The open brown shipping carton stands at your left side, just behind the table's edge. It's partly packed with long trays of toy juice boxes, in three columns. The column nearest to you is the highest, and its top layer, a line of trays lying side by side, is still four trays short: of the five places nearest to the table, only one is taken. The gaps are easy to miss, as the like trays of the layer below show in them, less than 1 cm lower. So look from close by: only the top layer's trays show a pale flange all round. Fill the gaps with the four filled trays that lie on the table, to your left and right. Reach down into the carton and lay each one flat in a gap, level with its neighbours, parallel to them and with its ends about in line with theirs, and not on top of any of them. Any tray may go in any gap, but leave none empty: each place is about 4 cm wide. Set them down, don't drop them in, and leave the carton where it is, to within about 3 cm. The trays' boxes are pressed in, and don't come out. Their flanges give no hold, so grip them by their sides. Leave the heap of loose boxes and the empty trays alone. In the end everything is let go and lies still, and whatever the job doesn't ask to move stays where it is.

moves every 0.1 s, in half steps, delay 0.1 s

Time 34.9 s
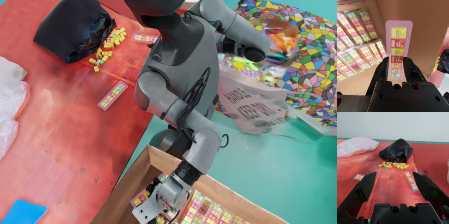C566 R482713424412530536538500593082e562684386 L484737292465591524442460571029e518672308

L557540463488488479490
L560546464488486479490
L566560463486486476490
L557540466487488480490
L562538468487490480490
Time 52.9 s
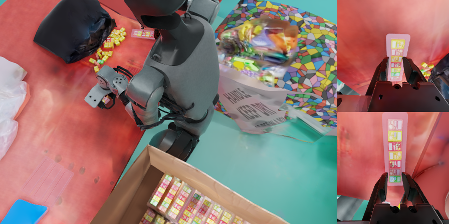C566 R481755456476597504515500599029e528694435 L439756385482598512427478565029e478714342

R467504454496486497490 L498470485523528521490
R456504433496480497490 L504468479523526521490
R455504427496478497490 L507466480522522520490
R455504427496478497490 L507468476520518519490
R468504451496484497490 L503478485514512513490
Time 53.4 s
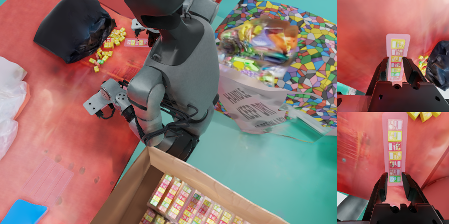C566 R473755444476597498505504600029e523696434 L440751378472592528444460572029e483712328

R471502452499484498490 L504476479515510515490e532484466
R465502446499482498490 L508472468514510517490e540478457
R454502430497476499490 L510468453514514522490
R469500453499482498490 L503472473511510516490
R474502453501484497490 L504468475511510516490
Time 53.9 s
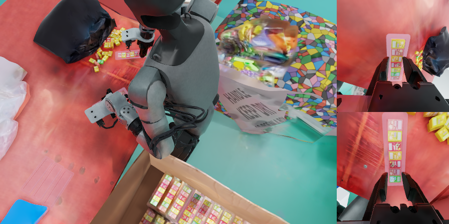C566 R465755431477597491492507599029e516699431 L442746371464585539456448573029e490707317

R469502444502482499490 L508464466511508516490
R455500427498476501490 L515460448510512522490
R472500454502484499490 L506466469509508516490e535464472
R473500451502484499490 L504464470509506516490e535464481
R468500442503482501490e461498483 L506460465507506517490
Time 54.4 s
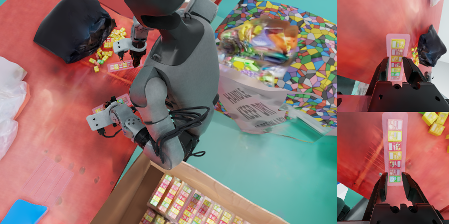C566 R458755419479597487481509598029e508701427 L444739364456577547469438572029e496698307

R456498426501476502490e449494478 L514458447505508520490
R474502446498482501490 L505466468504506516490
R477504442498484501490 L507462464504504516490
R472502442501482502490 L511452455504504519490
R470500441499482503490 L516458450502504515490
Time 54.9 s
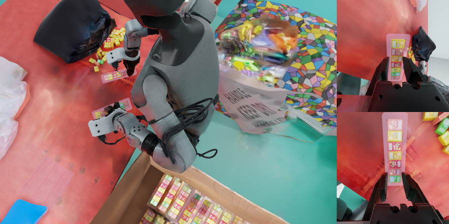C566 R452756408479597485470509595029e501700423 L447732355450570551480433571029e504687303

R476504456504484503490 L510452453501504518490
R480508463505486504490 L514448447501504518490
R481506465505488504490 L513456449499502514490
R488510482505490504490 L513454449498500513490
R491514491506492503490 L517452445495498512490
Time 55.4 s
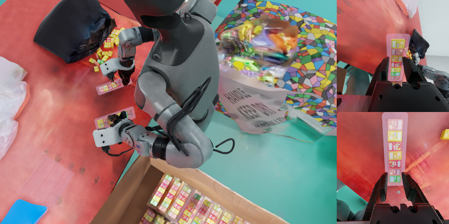C566 R448757399480597483462508592029e496700418 L451723345444564553489431571029e512670302

R492512493506492503490 L520458445495498507490
R492512493506492503490e488492500 L520458445495498507490
R491510491505490504490e489492501 L525458438496496505490
R493510488502490503490 L527462430494490501490
R496508489501494502490 L528464427492490498490
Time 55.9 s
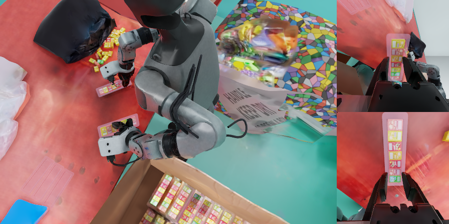C566 R448760399479597487459504591029e495700418 L457714334440562551492432573029e517656308

R494506490 L531466423493488495490
R494504490 L534466417492486493490
R494502490 L521476440495488496490
R494500490 L524488436493486492490
R494498490 L530496426491482489490
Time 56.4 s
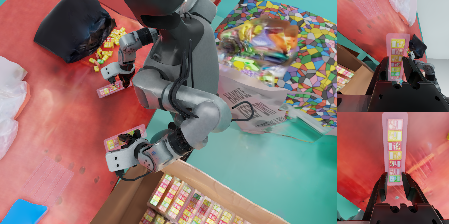C566 R448762399479597487459504591029e495700418 L463708323440565546486434574029e518646313

R494498490 L540500407488478482490
R494496490501494502514 L541516409487480480490
R496496493501496502508 L541530413487480480490e501518490
R496498497501498502505 L543540417487478480490e506530485
L533526436489484484490
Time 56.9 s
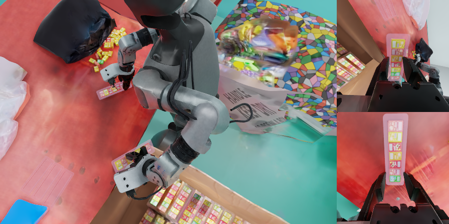C566 R448762398479597486458504591037e495700417 L469712309442573537470439573029e517646312

R498500501500498500513 L533532440488486482490
R498500501500500500513 L535544444490484483490
R500500500500500500509 L541558438488480479490
L534538449490484483490
R501488502500500500507 L534542454490486483490e503530494
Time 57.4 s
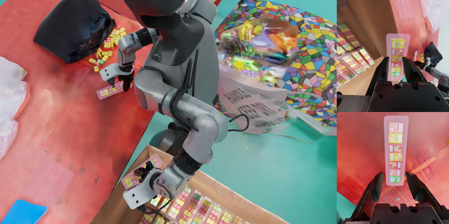C566 R447762397479597486457504590049e494700417 L475722301448580530457445572029e517653309

R500476500500500500506 L536552454489486481490e503540494
R501468497 L542564449488482479490
R501476497 L536538454488486482490
R503482505495502503500 L538544461489486481490
R507484517492506507500 L537554463491486480490
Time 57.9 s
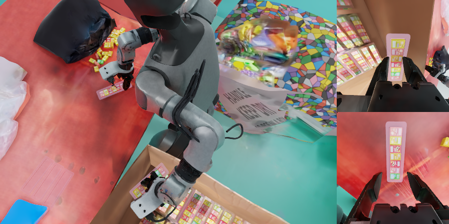C566 R447757398479597487457503590055e495699418 L479734296454586524447452570029e517662306

R509484520490506510500 L542570460489484476490
R506486506490504508500 L537544463489486481490
R512484521491506509500e532494537 L540544464488486482490
R524482539491508512500e550492548 L539552467489486481490
R536482553490510515500 L543568467487484477490
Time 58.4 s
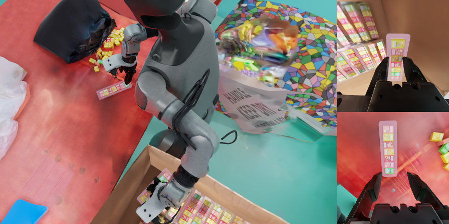C566 R450755404472595485461503592055e501699424 L483748294463591519437460567029e515670305

R520484523491506512500 L542544468489486481490
R516478525493506513500 L542544469487486480490
R525476536495510512500 L545554475487486477490
R536474553496512514500 L546564476487484477490
R520476532495508512500 L544544473488488479490
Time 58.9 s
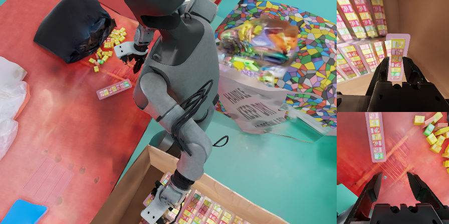C566 R458752415465592485466502594055e514697433 L487762293473595514429470563029e512680305

R515476526497506511500 L544534473489488481490
R514480522498506508500 L540530478489490484490
R520482528499506507500 L536530478489490485490
R514484522499506507500 L536522478489490485490
R512486518498504505500 L536516478490492487490
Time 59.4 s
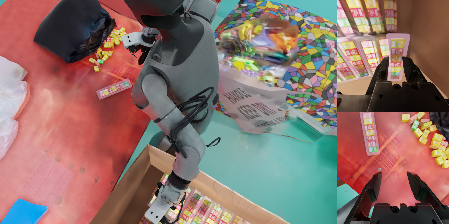C566 R462748422458590487470500595055e523694436 L491771294481598510423479561029e509687307

R511488515498504505500 L530512476491492489490
R510490513 L529510479492492490490
R508492510 L529506479492494490490
R508494510 L527502478492494490490
R509494511498504501500 L528504480492494490490
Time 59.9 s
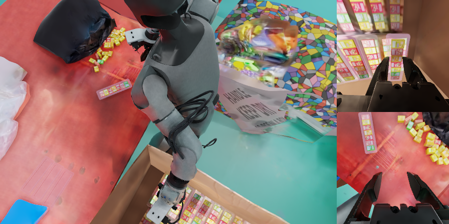C566 R464746424456589487471499596055e527692437 L492775294485598508421483559029e508690307

R509494511 L528504480493494492490
R508494510 L527502478493494492490
R506496506 L527498478493494492490
R505498504 L522494478494496494490
R504500503 L522492478494496494490
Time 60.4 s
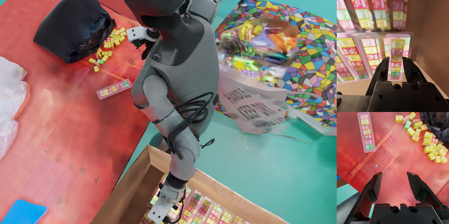C566 R465745426455588488472499596055e528691438 L493777294487599507420485558029e507692308

R504500503 L521492479495496496490
R505500504 L519492480494496497490
R504500503 L515494482495496496490
L509496488
L505498493
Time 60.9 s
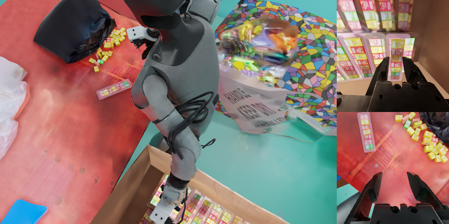C566 R466745426455588488473500596055e529691438 L495777292489599505419488558029e507691307

hold
hold
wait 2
L499506503499498498490
L500512504499498494490
L500514504499498494490
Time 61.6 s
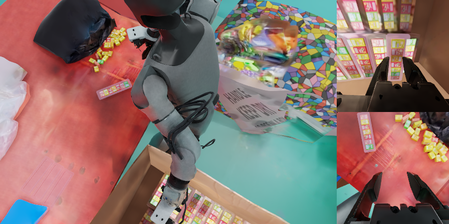C566 R466745426455588488473500596055e529691438 L496777291490599504419489557029e507691307

L500514504499498494490
L499514503499498494490
L499514503499498494490
L499512503499500494490
L501510502
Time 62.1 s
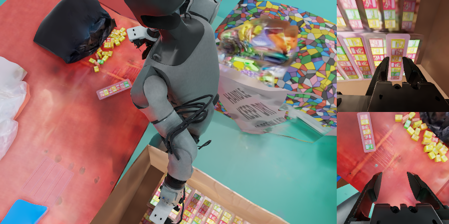C566 R466745426455588488473500596055e529691438 L496780292494600503417494556029e505694308

L499510503
L502508503
L500506504
L499504503
L497504504
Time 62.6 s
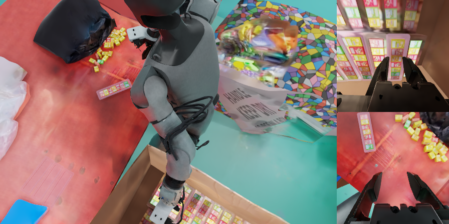C566 R466745426455588488473500596055e529691438 L496781292496600503417495555029e504695308

L499504503
L499504503
hold
hold
hold
hold
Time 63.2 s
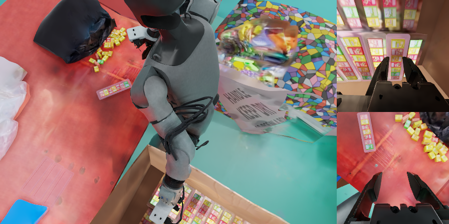C566 R466745426455588488473500596055e529691438 L496781292496600503417495556029e503695308

L500500500500500500514
L500500500500500500506
hold
hold
hold
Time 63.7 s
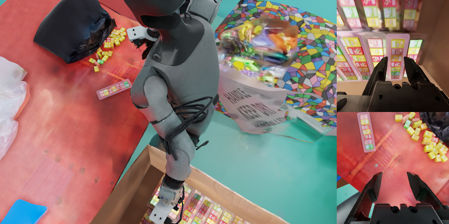C566 R466745426455588488473500596055e529691438 L496781292496600503417495556035e504695308

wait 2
L500486500
L500474500
L496444500505508509500
L489424504510514517500
L476398511512524525512
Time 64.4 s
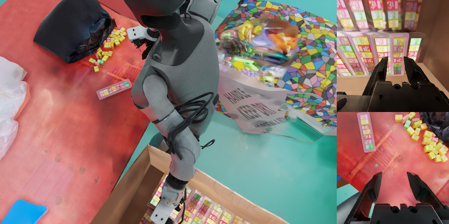C566 R466745426455588488473500596055e529691438 L498775290496600502419495559034e508689307

L463384520515528531512
L449376528513532532517
L441374533511532533511
L432374538509532532506
L431374541508532530500
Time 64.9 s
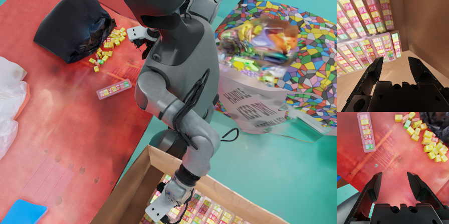C566 R466745426455588488473500596055e529691438 L494749293480597512436478574055e516668306

L428378547505532529500
L425382551504532528500e511430528
L418388557502532529500e508442530
L416394563499532528500
L420422565498530526500
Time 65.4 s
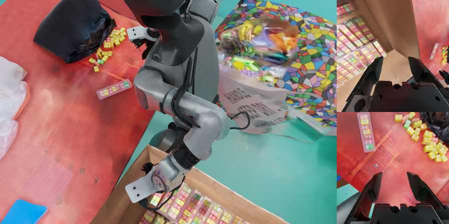C566 R466745426455588488473500596055e529691438 L481724302467592520460467585056e518652310

L424450565499526523500
L428466561498524522500
L452476541499516514500
L455496543501514513500
L453516547500514512500
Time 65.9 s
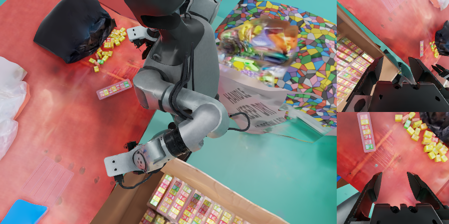C566 R466745426455588488473500596055e529691438 L468716313459587526480464591056e517648311

L442524560502518515500
L461518545500512509500
L465522545499508507500
L464528550501508506500
L454536562504510507500
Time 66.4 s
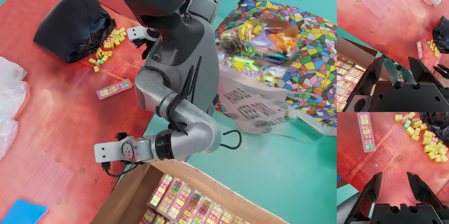C566 R466745426455588488473500596055e529691438 L458721323456584530493463593056e513656304

L472524541502506503500
L478524542
L475528550500502500500
L467530564501506502500
L474532565501504497500
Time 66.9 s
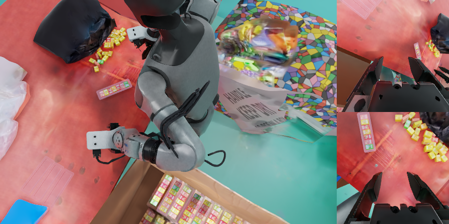C566 R466745426455588488473500596055e529691438 L450728334455583533499462593056e505669298

L477534566
L482528558499500494500
L486528558498498492500e445564508
L488530564497498490500
L491522553500498491500
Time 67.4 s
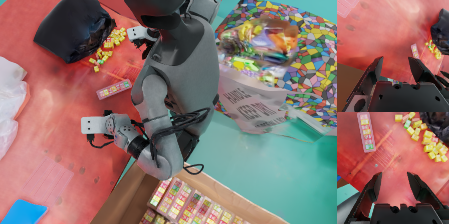C566 R466745426455588488473500596055e529691438 L444735347457584533500464593056e493685298

L496526555498496488500
L495528560496494484500
L494520556498496488500
L501524555496496484500
L496526562496494481500
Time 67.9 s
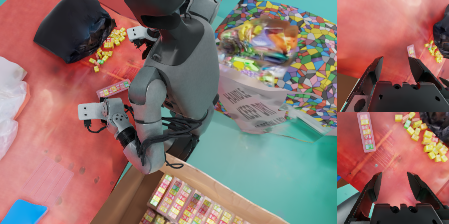C566 R466745426455588488473500596055e529691438 L441740359462588529494467594056e482699306

L493520566500494484500
L500526562495494480500
L497526568495492478500
L494524579495492478500e468540595
L502528577494490476500e478532597
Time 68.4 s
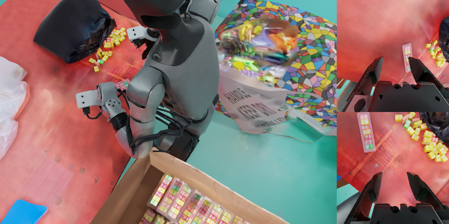C566 R466745426455588488473500596055e529691438 L439746373473593524484471594056e473708320

L503528571494490481500
L499524560494490485500
L499514547496492489500
L498510542497494490500
L499506539499496494500
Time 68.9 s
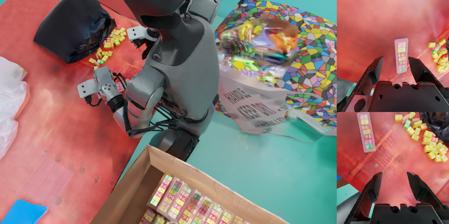C566 R466745426455588488473500596055e529691438 L440752385486598517472480594056e470713336

L501506538500496496500e502502545
L501502534501498497500e505502541
L494498531502498499500
L489494525
L492492527503500501500
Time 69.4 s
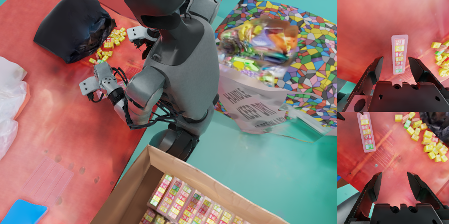C566 R466745426455588488473500596055e529691438 L441756389491599513468485593056e470713343

L495490528504498500500
L495490528
L494490526505498502500
L491488525
L493486524506502503500
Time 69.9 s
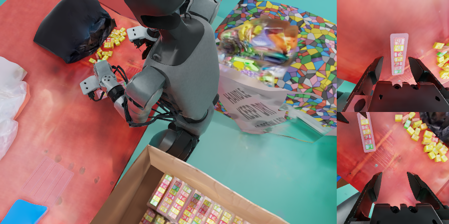C566 R466745426455588488473500596055e529691438 L441757391493599511465487593056e470713345

L492484523506502503500
L492482523506502503500
L492482523506502503500
L493482520506502503500
L494486515505502504500
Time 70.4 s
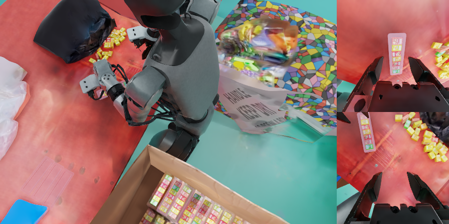C566 R466745426455588488473500596055e529691438 L441757392493599512465487593056e469712346

L497490511
L498492508
L499496503
hold
hold
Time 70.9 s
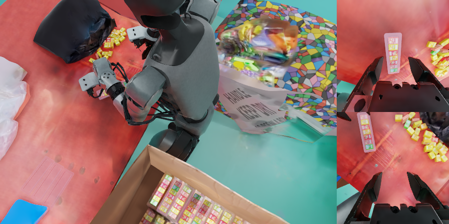C566 R466745426455588488473500596055e529691438 L440755394492599514466484593056e469712347

hold
hold
L500520500495498496500
L498538501489496492500
L500546500484494488500
L503544496483494486500
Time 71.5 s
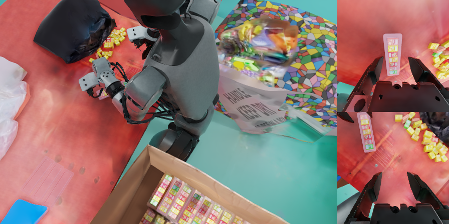C566 R466745426455588488473500596055e529691438 L439758395493599510465488593056e468712349

L503532494488496491500
L503522494494496494500
L501512497498498497492
L500506500499498498492
L500504500499498498463
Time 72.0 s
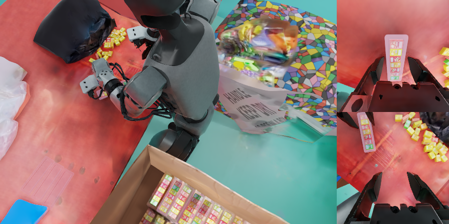C566 R466745426455588488473500596055e529691438 L440764394498600504463496593051e466711352

L501502502500500500467
L500502500500500500480
L500500500500500500488
L500500500500500500488
L500500500500500500488
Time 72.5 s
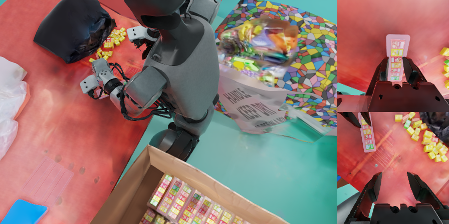C566 R466745426455588488473500596055e529691438 L440764394498600504462496593029e466711352

L500488500503500505490
L498476501507500512490
L497458504513500520490
L494444506516500525490
L494456506512500521490e530510488
L493474504507500512490e518504499
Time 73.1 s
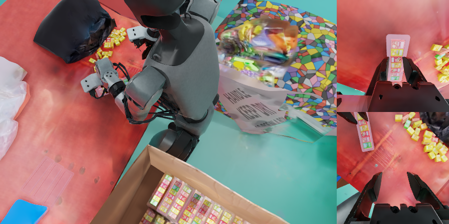C566 R466745426455588488473500596055e529691438 L440758394488599510462486592029e470712349

L497490502
L495496496
hold
hold
hold
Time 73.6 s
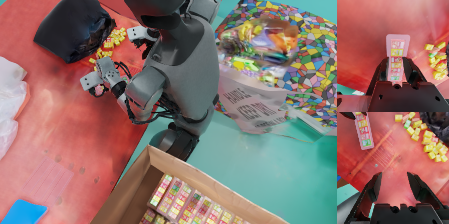C566 R466745426455588488473500596055e529691438 L439756395485598512463483591029e472713348

hold
L500494496507506505490
L497488490518510511490
L499476482529516516490
L503466480537518521490
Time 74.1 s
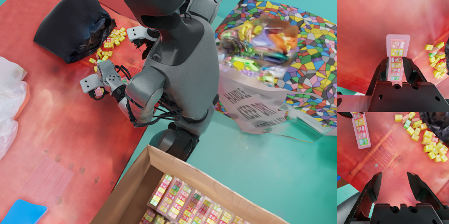C566 R466745426455588488473500596055e529691438 L439755392481597517467478592029e474713344

L508456466540518523490
L514450455541516525490
L509460472530510517490
L509458472526508518490
L512456459526506518490
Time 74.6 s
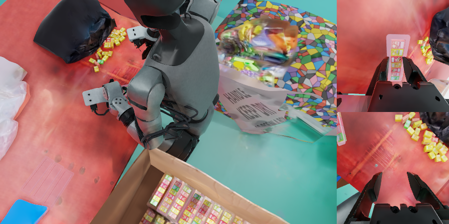C566 R466745426455588488473500596055e529691438 L442749383471586541482453586029e483711325

L516458443523506517490
L514444439527506519490e560450432
L516434429529506523490e569432432
L519426416524504523490
L518420417521502525490
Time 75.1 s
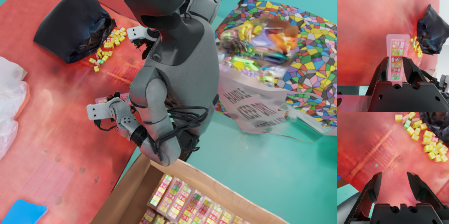C566 R466745426455588488473500596055e529691438 L447740368463574556492438578029e495700310

L515420421519498522490
L516422418515496519490
L517424415510494517490
L520426413509492516490
L521434419504490511490
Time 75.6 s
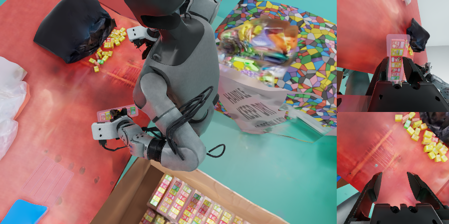C566 R466745426455588488473500596055e529691438 L453725350453563562499429571029e509678303

L522444424502490508490
L519454428500488504490
L522460424497486499490
L524460420495484496490
L527462416494482494490
